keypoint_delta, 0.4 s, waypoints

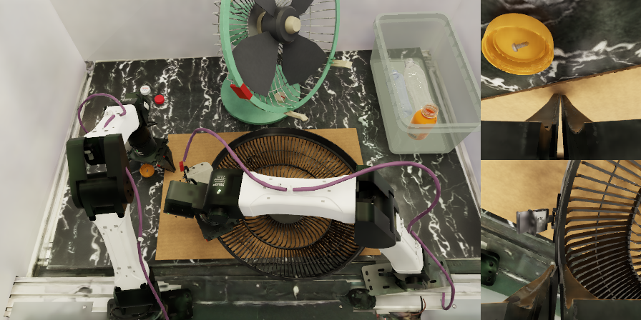R -98 825 295, -21 93 29, 89 6 45, 3. L -249 926 517, 10 100 -1, 33 -2 95, 0. Camera 942, -4 86 50, 100 5 0

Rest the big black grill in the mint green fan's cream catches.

R535393477436474468425486463 L496516493497501481498498481
